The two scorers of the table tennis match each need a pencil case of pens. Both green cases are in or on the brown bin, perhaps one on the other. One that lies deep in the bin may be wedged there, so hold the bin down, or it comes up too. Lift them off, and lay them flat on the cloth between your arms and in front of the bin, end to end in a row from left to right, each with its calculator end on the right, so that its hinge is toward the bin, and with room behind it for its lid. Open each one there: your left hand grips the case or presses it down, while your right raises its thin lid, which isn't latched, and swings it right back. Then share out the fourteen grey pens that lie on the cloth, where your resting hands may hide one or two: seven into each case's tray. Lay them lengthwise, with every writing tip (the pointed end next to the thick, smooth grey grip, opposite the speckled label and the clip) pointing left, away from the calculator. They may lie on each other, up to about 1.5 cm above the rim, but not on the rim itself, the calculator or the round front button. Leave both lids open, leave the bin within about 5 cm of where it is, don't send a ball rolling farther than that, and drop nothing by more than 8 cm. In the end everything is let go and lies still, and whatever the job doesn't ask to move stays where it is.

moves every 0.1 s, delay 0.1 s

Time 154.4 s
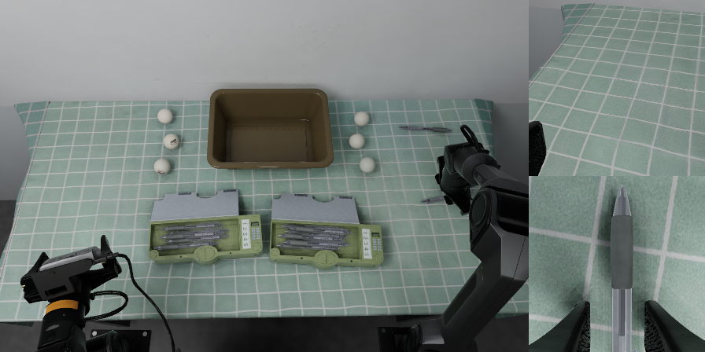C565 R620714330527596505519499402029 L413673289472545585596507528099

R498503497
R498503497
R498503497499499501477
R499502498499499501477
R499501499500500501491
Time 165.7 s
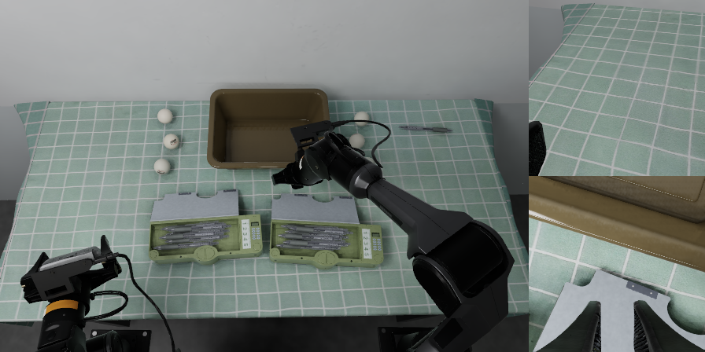C565 R524689334485597521596509527018 L413673289472545585596507528099

R542494520501526501500
R542494520502526501500
R543495520502526501500
R542495521503526501500
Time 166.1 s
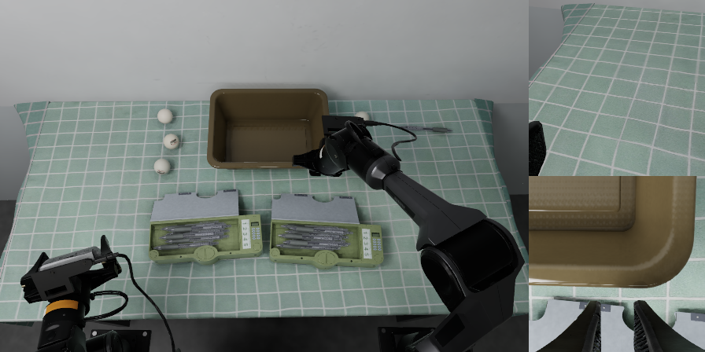C565 R537689339490596525599511499018 L413673289472545585596507528099

R542495522503526501500
R542495523504525501500
R542496525504525501500
R542497526504526502500
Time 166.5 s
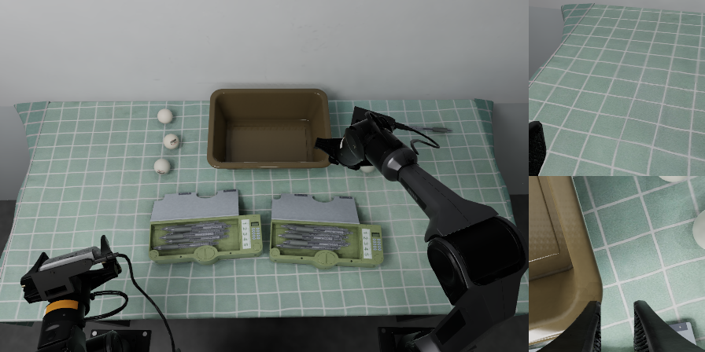C565 R550689345496596529595513470018 L413673289472545585596507528099

R541498527505526502500
R541498527505525502500
R542498527505525501500
R542498527505525501500
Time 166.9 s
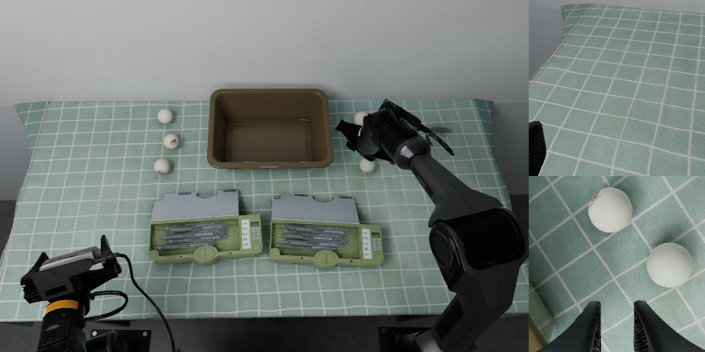C565 R562690352502595532582517445018 L413673289472545585596507528099

R543498526506525501500
R543498525505525501500
R543498525505526501500
R543498525505526501500
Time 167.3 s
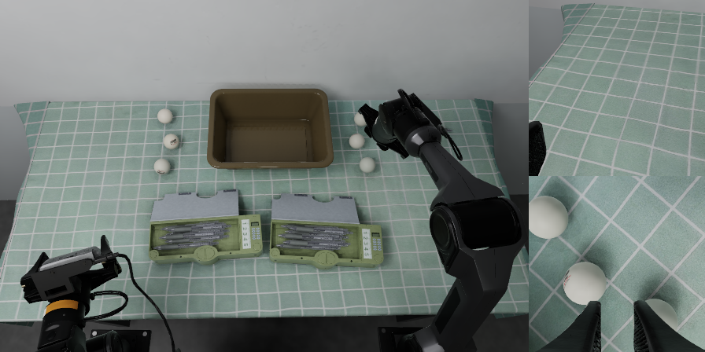C565 R574691360509593535563522426018 L413673289472545585596507528099

R544499523504526501500
R544499521503526501500
R544500520503526501500
R542499519503524501500
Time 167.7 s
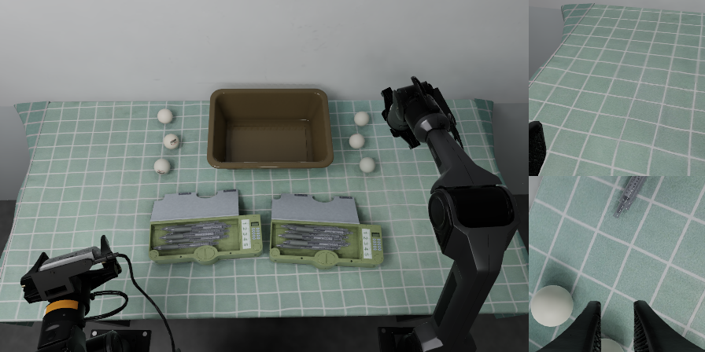C565 R585691368516592537539528412018 L413673289472545585596507528099

R541499517503523501500
R536499514502520500500
R533498511501518500500
R528498509501515500500
